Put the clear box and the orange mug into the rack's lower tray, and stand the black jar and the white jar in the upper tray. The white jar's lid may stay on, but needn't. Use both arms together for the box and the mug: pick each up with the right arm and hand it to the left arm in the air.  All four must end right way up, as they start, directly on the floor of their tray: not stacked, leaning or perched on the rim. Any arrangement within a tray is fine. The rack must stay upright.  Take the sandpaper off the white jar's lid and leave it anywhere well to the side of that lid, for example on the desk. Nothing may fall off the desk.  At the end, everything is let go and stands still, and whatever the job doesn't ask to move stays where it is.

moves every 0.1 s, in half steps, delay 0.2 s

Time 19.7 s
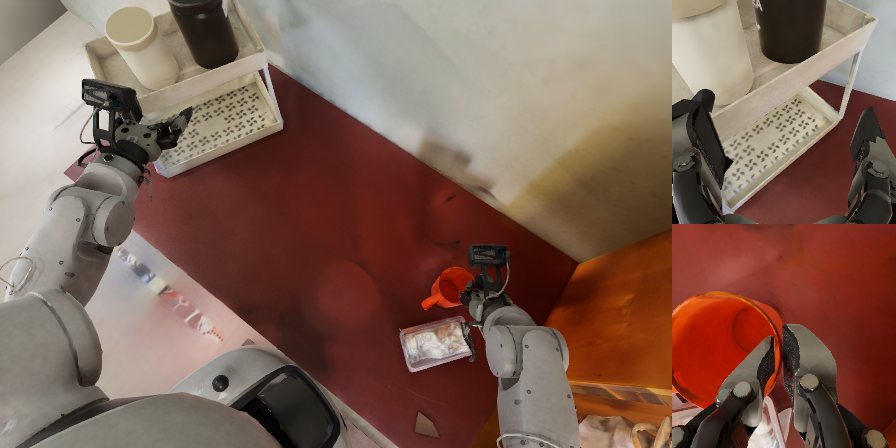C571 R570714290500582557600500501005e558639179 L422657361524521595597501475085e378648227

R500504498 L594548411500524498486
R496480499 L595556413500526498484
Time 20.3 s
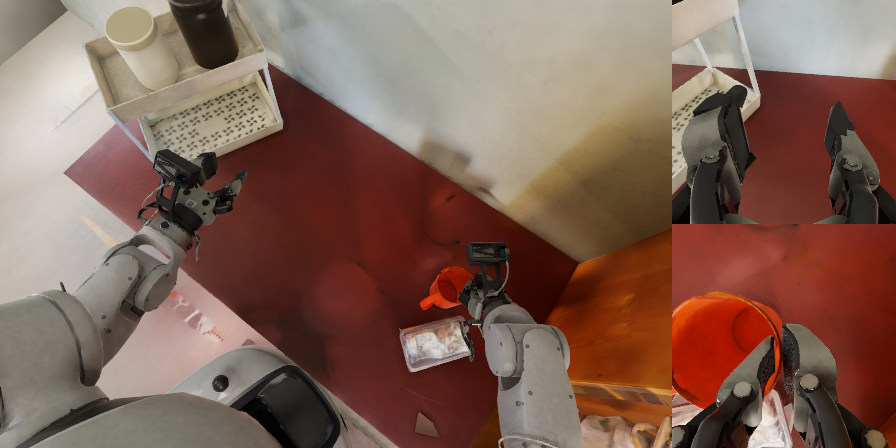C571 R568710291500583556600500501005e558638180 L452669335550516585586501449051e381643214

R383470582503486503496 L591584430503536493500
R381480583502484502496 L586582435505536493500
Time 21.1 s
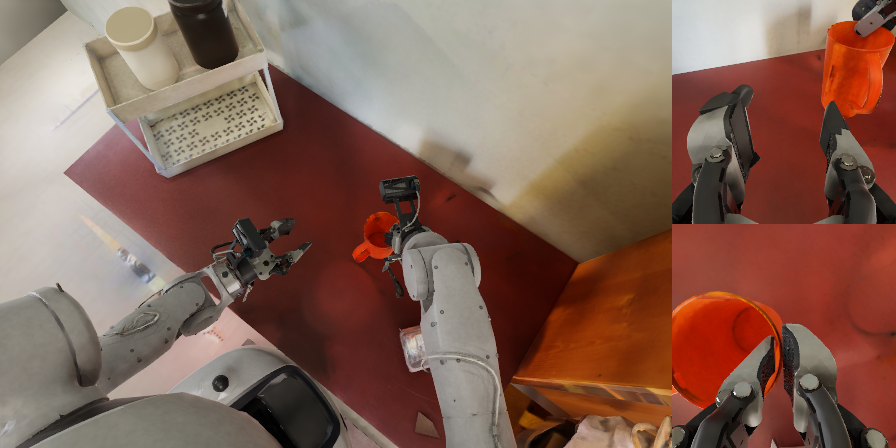C571 R528700320489582556598500519005e540636207 L482696312582505558558499418045e383651226

R426494544500492502496
R464496523
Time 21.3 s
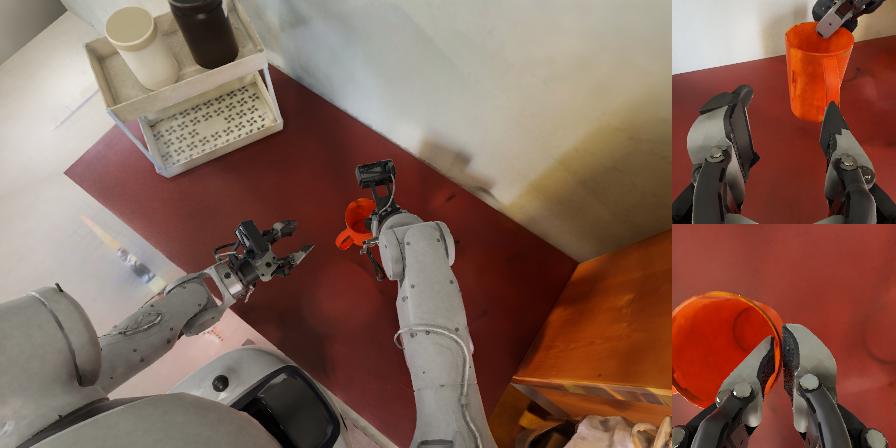C571 R518700327487582556597499523005e531633214 L482696312582505557557500418045e383652226

R486494511
hold
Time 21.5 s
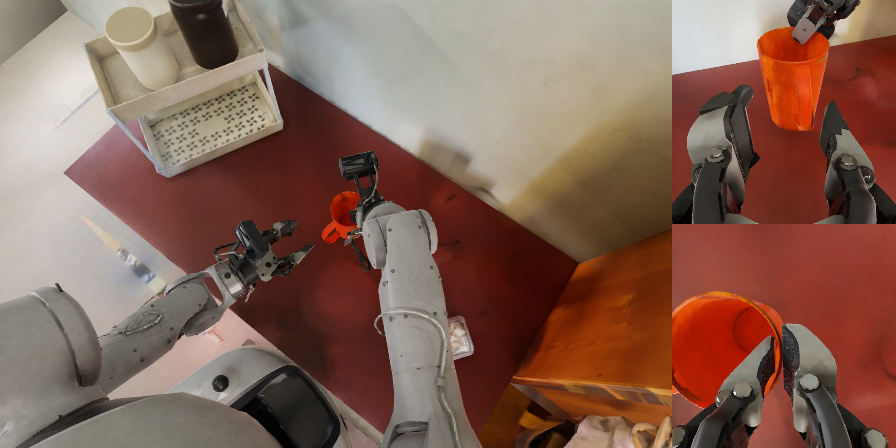C571 R512700331486582555597500526005e524632218 L482696312582505557557500418045e383652226

hold
hold
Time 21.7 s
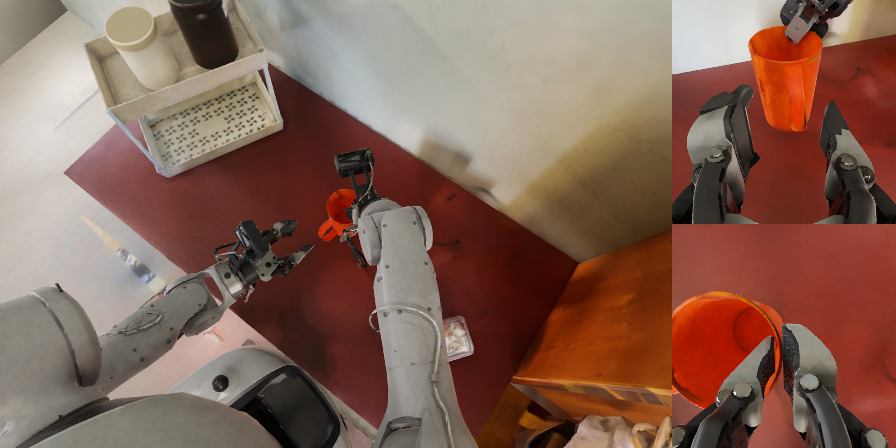C571 R511699331486582555597500526005e523631219 L482696312582505557557500418045e383652226

hold
hold
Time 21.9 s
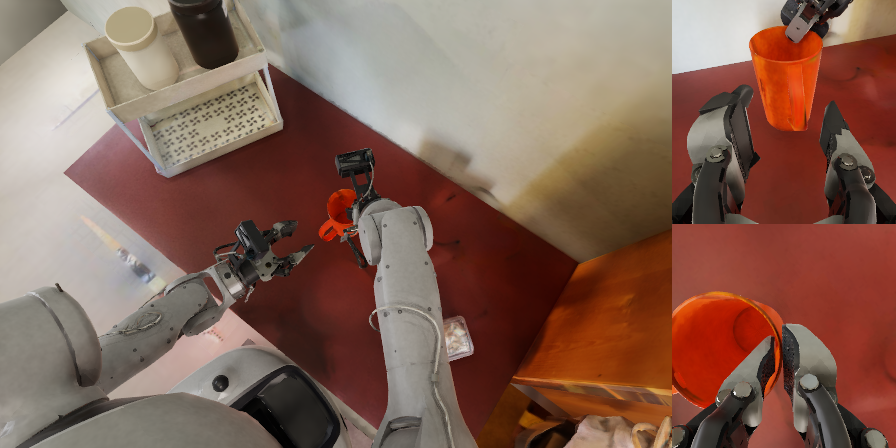C571 R511700331486582555597500526005e523631219 L482696312582505557557500418045e383652226

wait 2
L518506506500496498495
L536512514500490498500
L545510518499492496493
L544508523499496496495
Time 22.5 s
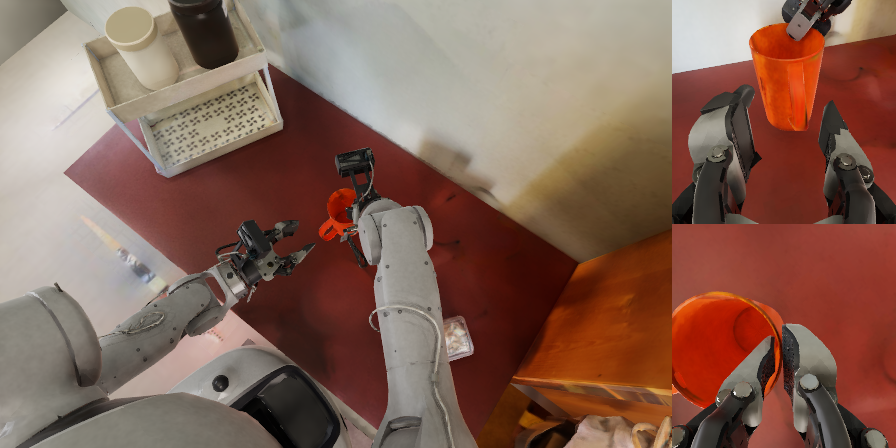C571 R511699332486582555597499526005e523631219 L484698313581505559559500419042e385653227

L537506526500498498494
L536502523
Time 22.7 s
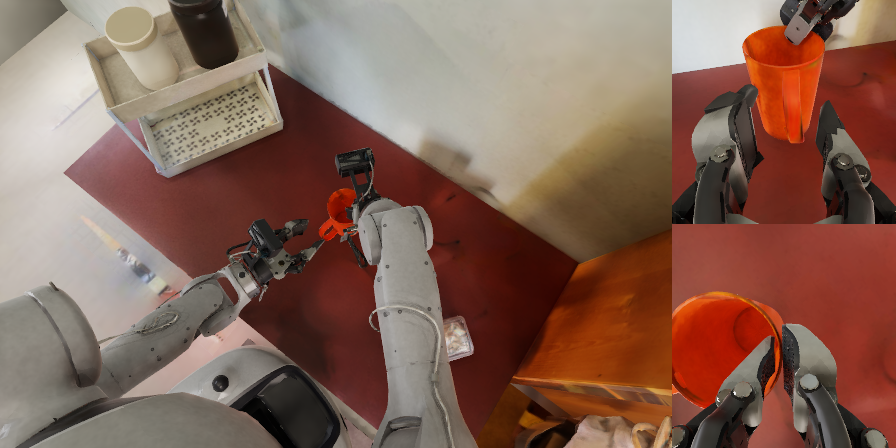C571 R511699332486582555597499526005e523631219 L489699315579505561561499421038e389656228

L522500514500498500464
L509500504500498500466
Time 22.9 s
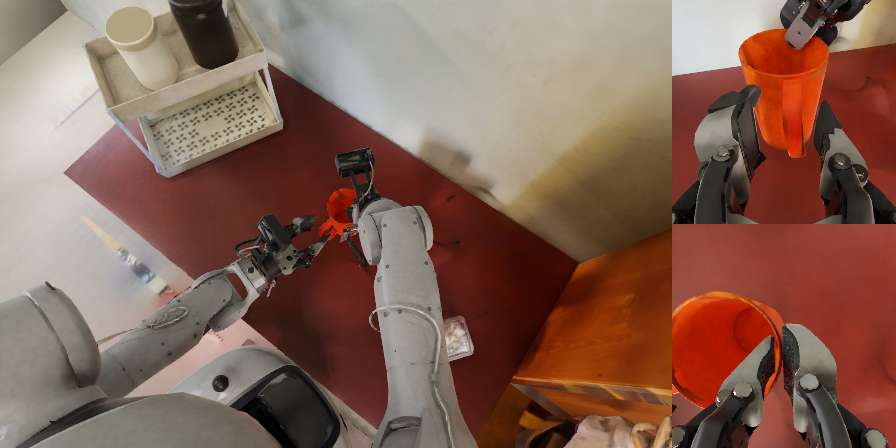C571 R511699332486582555597499526005e523631219 L491699317579504561561499421035e391658229

L502500502500500500480
L500500502500500500485
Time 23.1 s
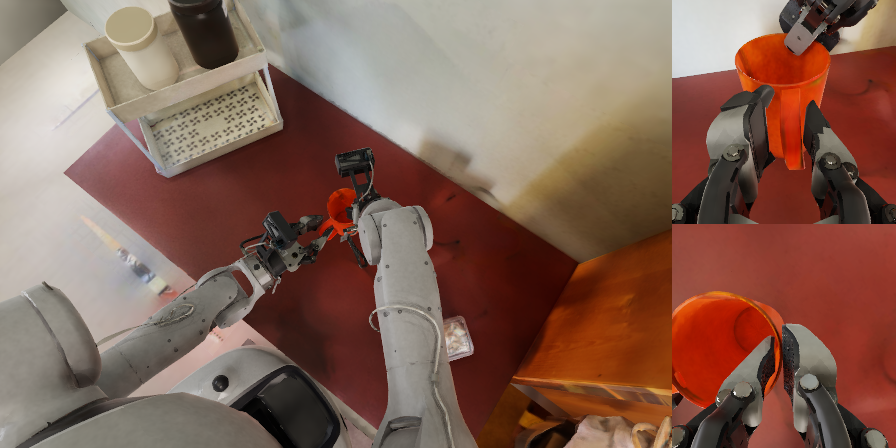C571 R511699332486582555597499526005e523631219 L494700318579504561561499421020e393659231

R502500498500500500526 L500500502500500500485
R502500498500500500526 L500500502500500500485
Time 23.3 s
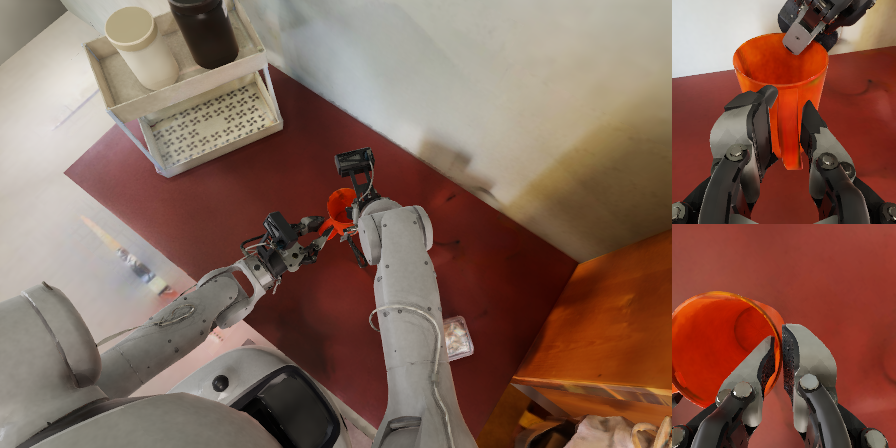C571 R511699332486582556597499526005e523631219 L494700318579504561562499421015e393659230

R505480487500500500519
R508460473
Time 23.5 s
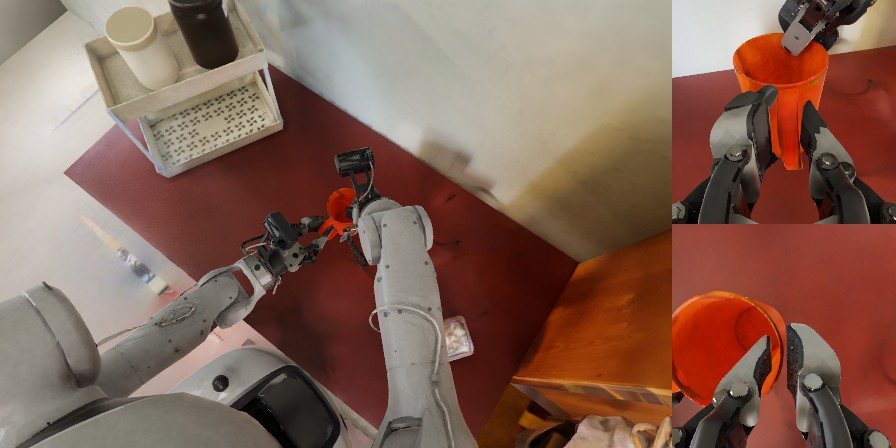C571 R511699332486582556597499526018e523631219 L494700318579505561562499421015e393659230

R526448451499512506514
R542446433496524509514
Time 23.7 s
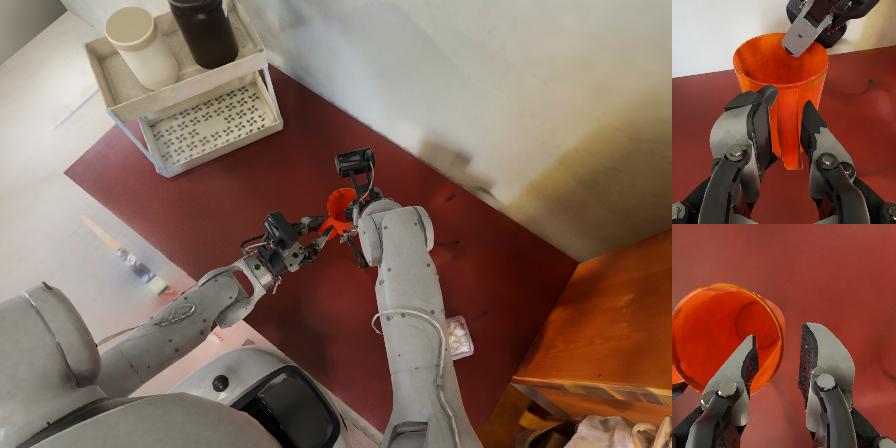C571 R511696330486582555597499526029e527632217 L494700318579504561562499421015e394659231

R561476418493536514535e578528427 L486498518500490500490
R571504416491546516528e561534425 L469496534500480500490
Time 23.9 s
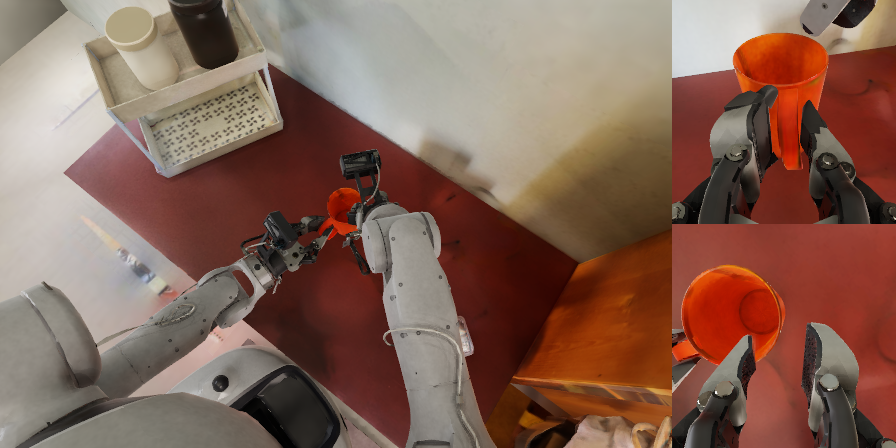C571 R513692327487582555597500522034e532633214 L494700318579504561562499421015e394659231

R578524410489552515540 L444492562500466500490
R572524412489552517527 L426490581498454500490
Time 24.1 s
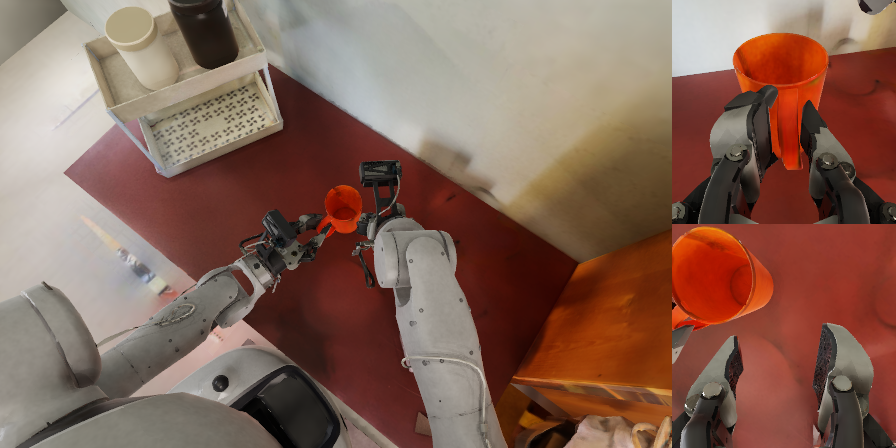C571 R518688319490583555599506509052e540636207 L493700320577505563563499423015e394659230

R570530412489550517532 L419488592498450498490
R572536412489552517520 L420484598500452498490
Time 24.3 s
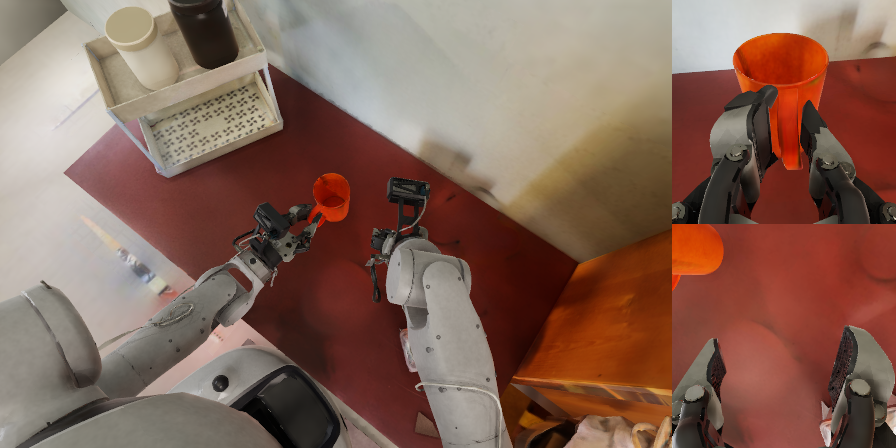C571 R528691308498585552598512485083e545641198 L486699328566505575575499434015e396659228

R572542410489552517520 L417486603500454500490
R572546410490552519511 L419490603500458498490
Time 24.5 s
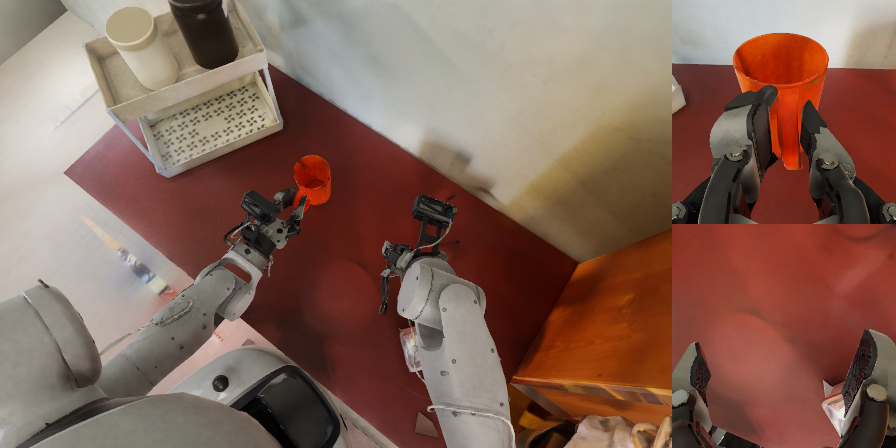C571 R535694299502587549593517466103e548644191 L477698338552506585586499448015e400660226

R572554410488552519508e489544433 L421490602500460498490
R572560412488552517500e480546439 L419492605498462500490
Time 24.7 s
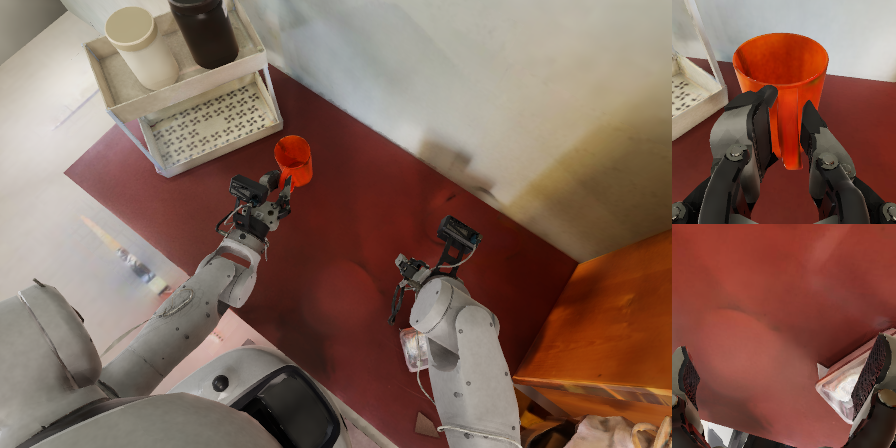C571 R543698290506589545583521448114e549647185 L468697348537506593593499463015e404662228

R564562413490552519500 L425490603500464500490
R566562413489550517500 L428490605500462500490
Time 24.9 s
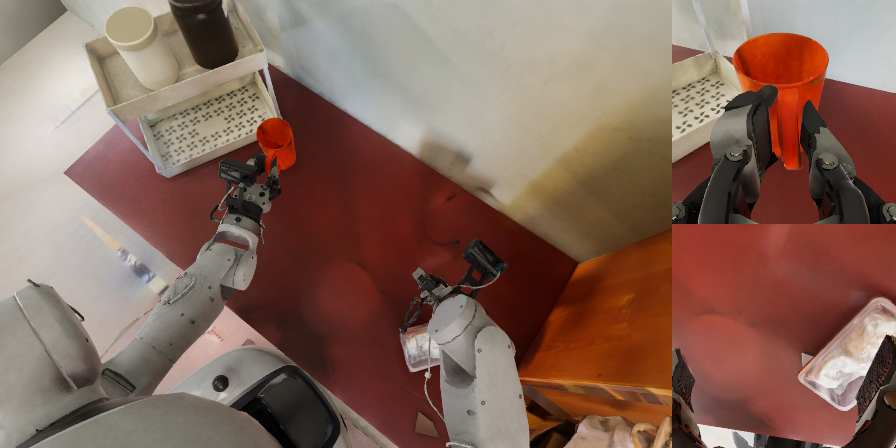C571 R550703282508591540570523433119e548651178 L460697359524507597597499476015e408664232

R554548430491540512500 L437492601500464500490
R541538447494530510500e472528476 L444492597502464500490
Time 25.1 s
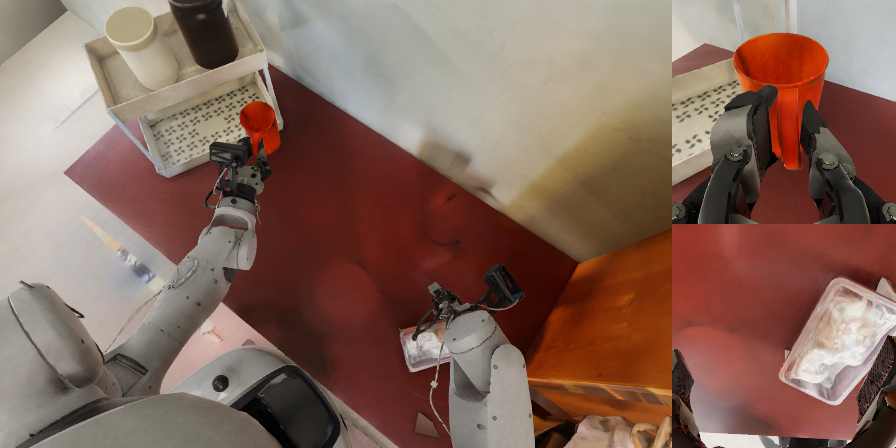C571 R557709273509593535555524420120e546654173 L452696369510507599599499490015e412666238

R518520473497516507500 L449500592500464500490
R500510490499504504500 L458504587500468498490
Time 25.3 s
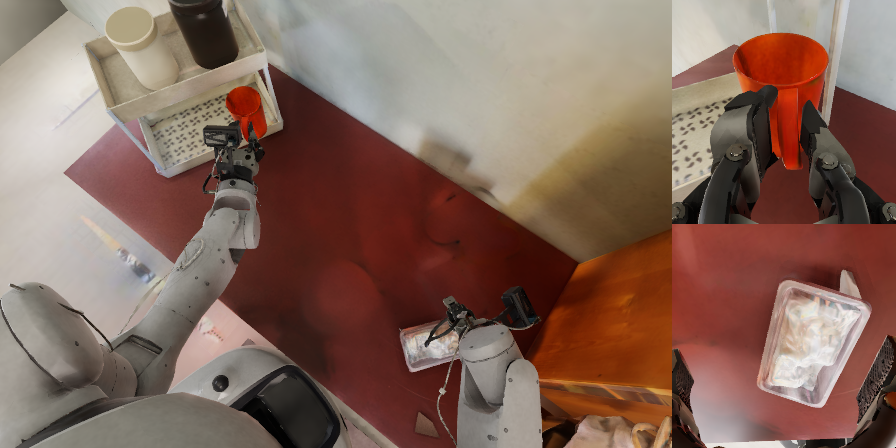C571 R562713268510595531546523414120e545656170 L447696377500508600600500500015e415667243

R496500501 L472526564500478500490
L481548543500488500490
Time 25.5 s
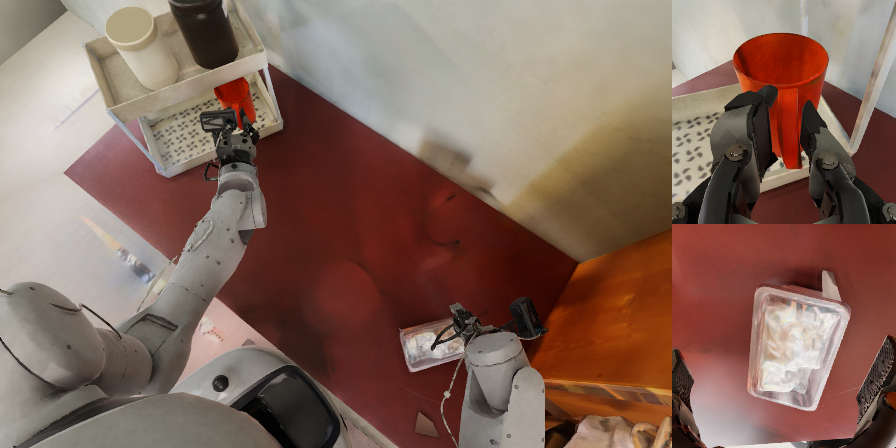C571 R564716264510595529539523411120e543658169 L440697388484508598599500516015e422668254

Re482512502 L488566521
Re481514504 L491562512
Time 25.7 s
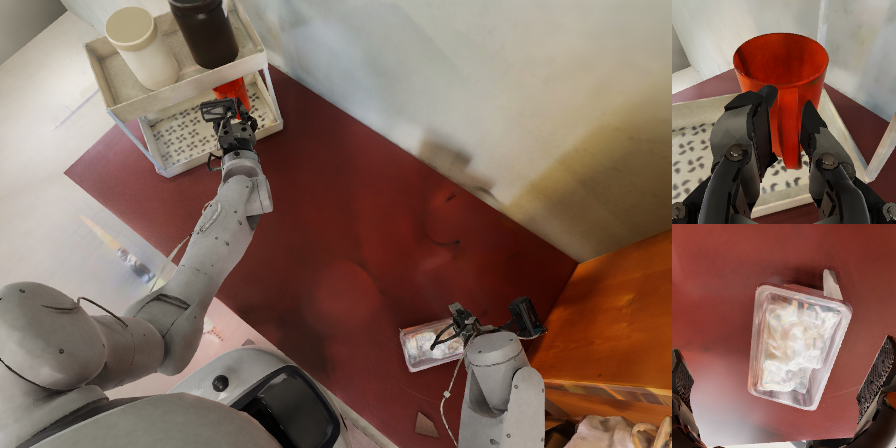C571 R564716265510595529540523411120e542658169 L437699394478507597597499522015e426667261

R492502502 L495548505
L497534503
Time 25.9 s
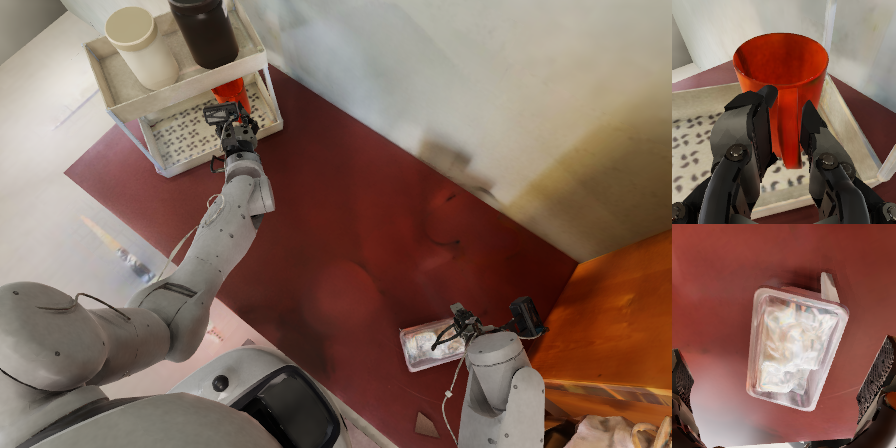C571 R564715265510595529540523411120e541659169 L436706395477507597597500523015e428666265

L499514504
L497504503
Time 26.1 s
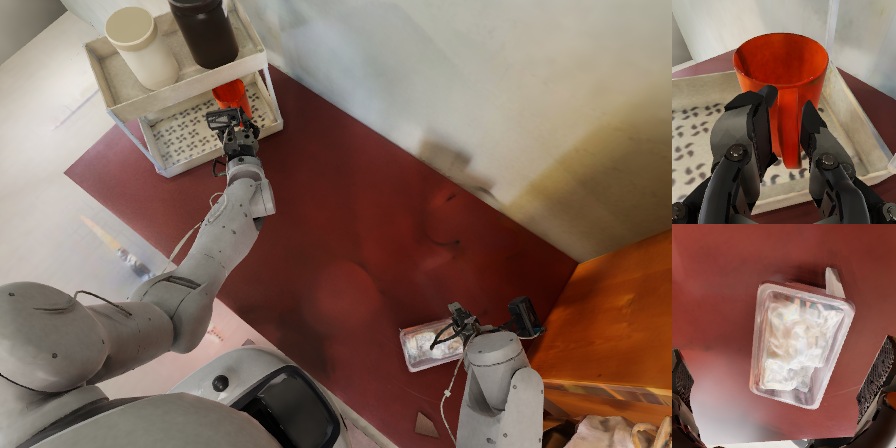C571 R563716265509595530539524411120e541659170 L436711396477508597597500523015e430665268

hold
hold
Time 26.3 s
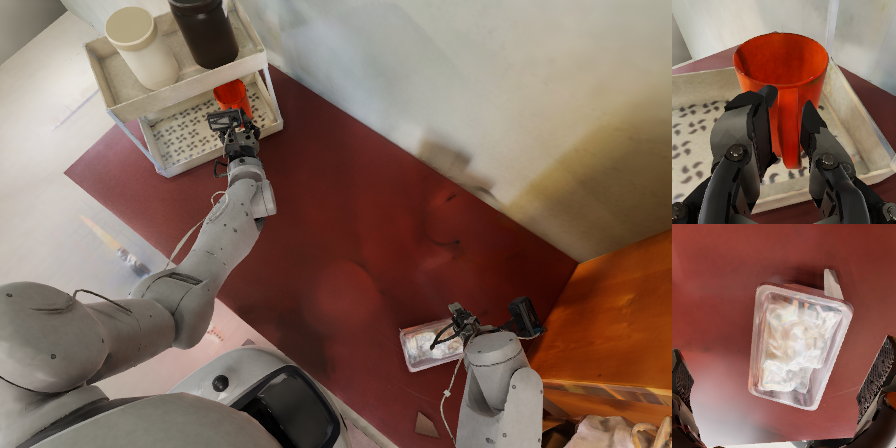C571 R564716265510595529540523411120e541659170 L436712396477508597597500523015e430665269

hold
hold
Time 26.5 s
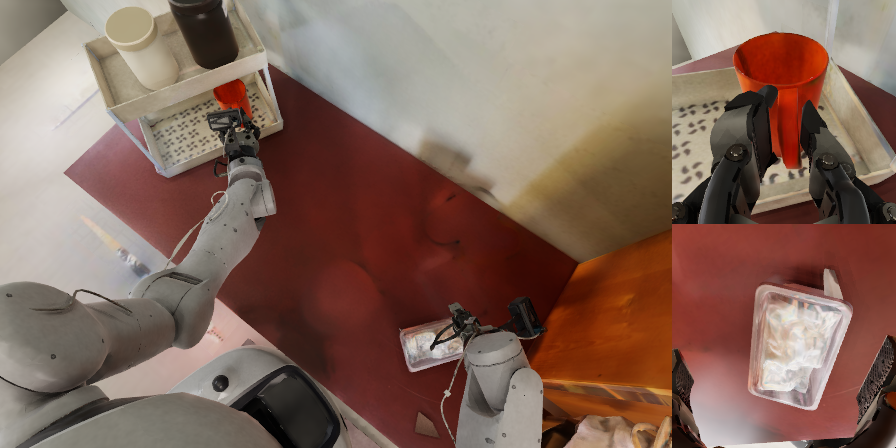C571 R564716265510595529540523411120e540660170 L436712396477508597597500523015e430665269

hold
hold
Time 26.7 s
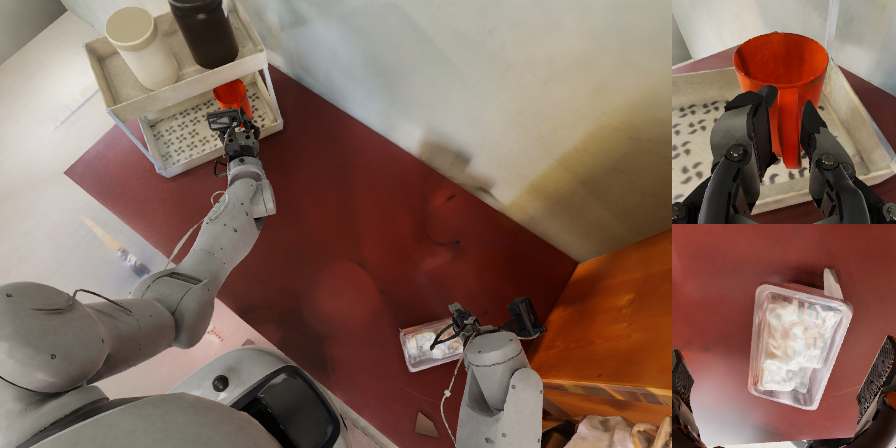C571 R564716265509595529539523411120e540660170 L436712396477508597597500524015e430665269

hold
R500524500499506504500 L500500500500500500514
R498548500498512509500 L498500502
R495568497494516512494
R495574497495516513494 L500500502500498500491
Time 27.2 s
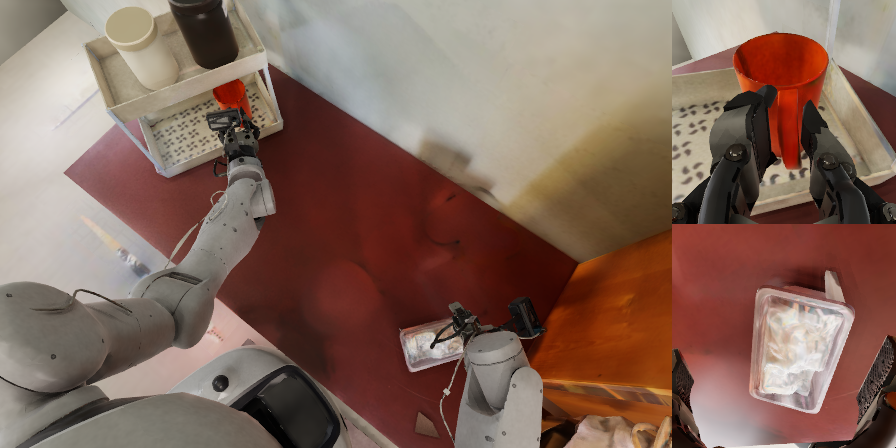C571 R564718265509595529537524410120e539660171 L436712396476508597597500524021e430665269

R496566499495514513494e454516533 L501498504500500500491
R495556497496512511500e456512533 L501498504500500500494
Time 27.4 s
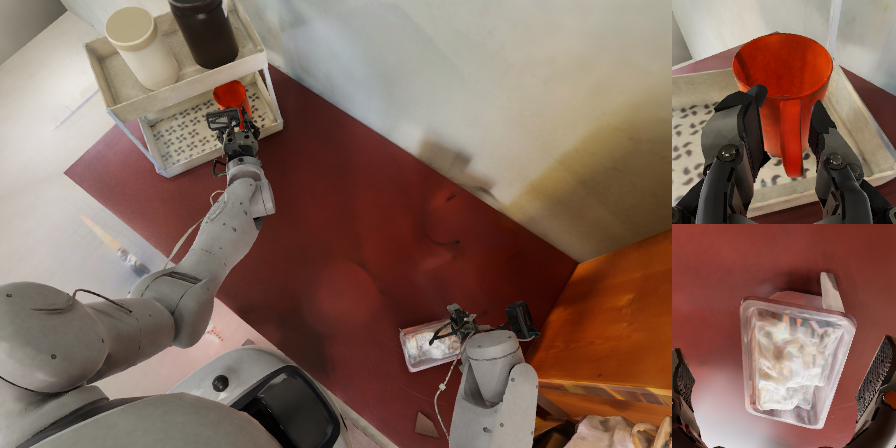C571 R564725265507596527531524408116e536662173 L435712396476508597597500524026e430665270

R488532503500508508460 L504496483502500500505
R496514499498504502460 L512496462502500500505
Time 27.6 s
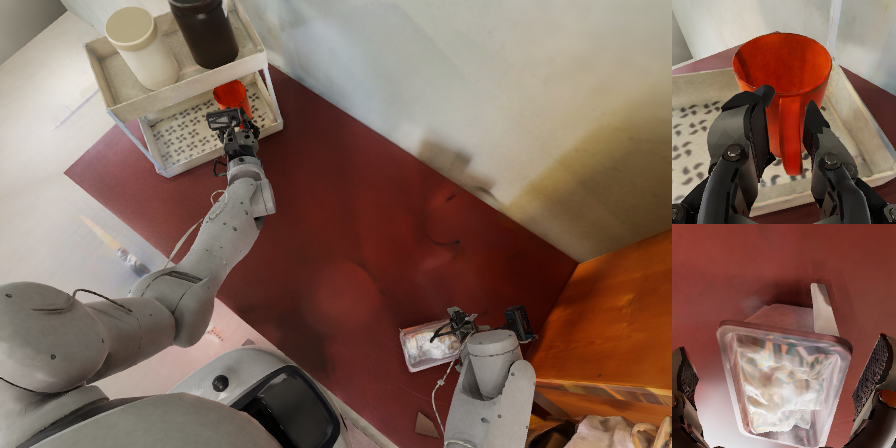C571 R564731264504597525526523406113e532663176 L435712397476508597597500524019e430665270

R502504500498500500460 L521488430498500500520
R502504500500500500460 L525474412498502500518
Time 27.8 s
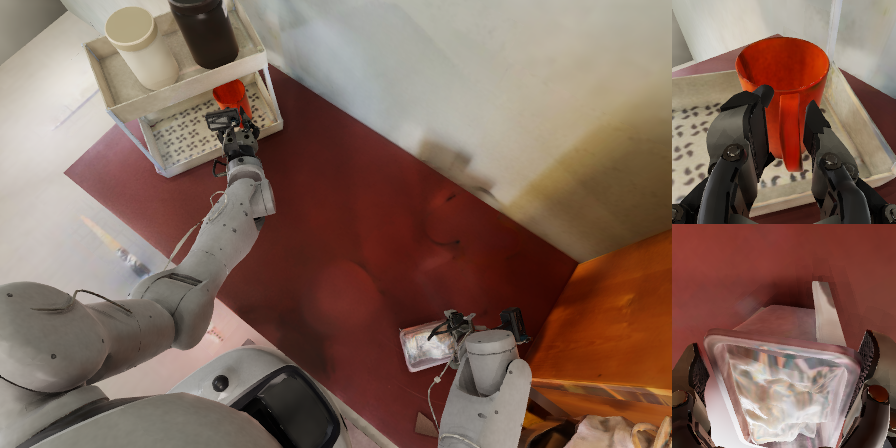C571 R563734265502597525524524406092e530664177 L436711395476507597597499524022e430665267

R500482502500500500460e487504505 L540472396496512501529
R498462502500500500460e491504504 L549480390491520504521
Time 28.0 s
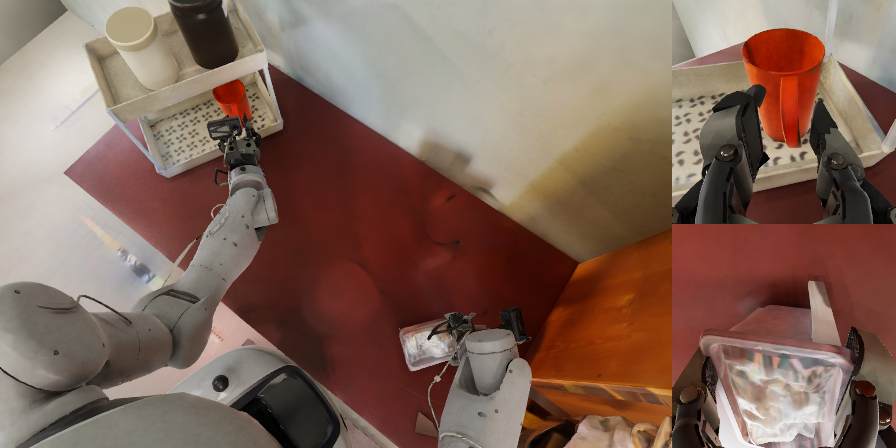C571 R563734265502597525524524406084e529664178 L438709388476508597597499524034e429667259

R472446537502496502490 L562490385485532507529
R455444562502492500490 L570498385481540508519
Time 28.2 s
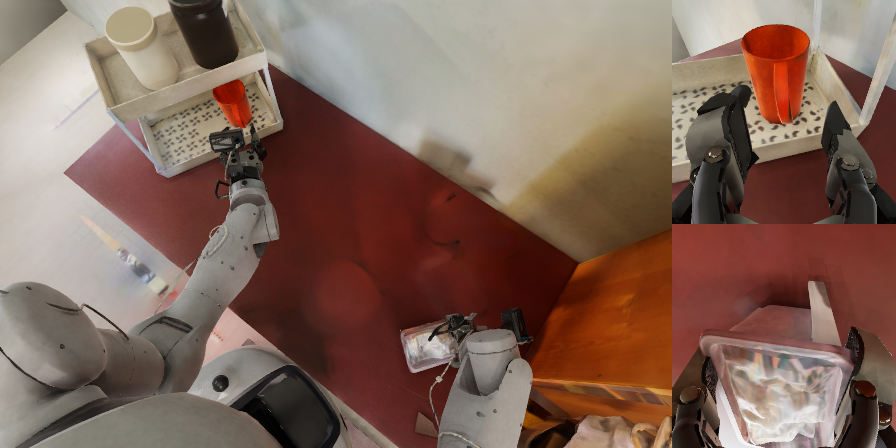C571 R563732264502597524524523406084e529664178 L442706378481510598598500519052e426668248

R434454589502486498490 L572502385480542511527
R428466599502484498490 L574500385480542511518e410470440
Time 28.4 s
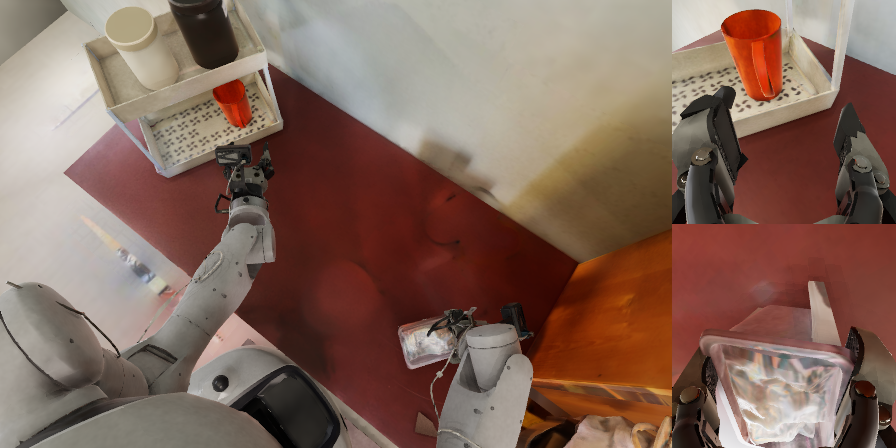C571 R560727268501597524525523406084e528663180 L449705366493515599600504507070e420667237

R420480600500484500490e457468590 L574500385479544509524e408468457
R422484598500484500490e449460592 L572500385482546510515
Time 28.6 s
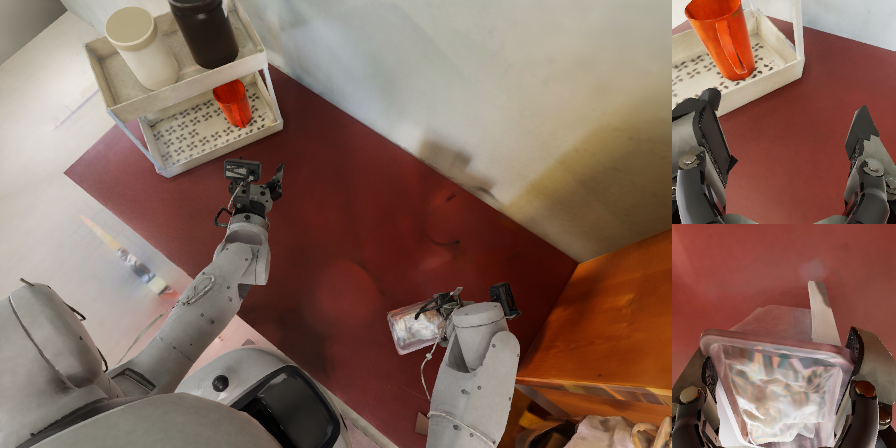C571 R553723276501597525529523407084e527661187 L457706355507523597599507491086e412664230

R418488597500486502490 L568500384482544510518
R423492594502486502490 L568500384480544511511
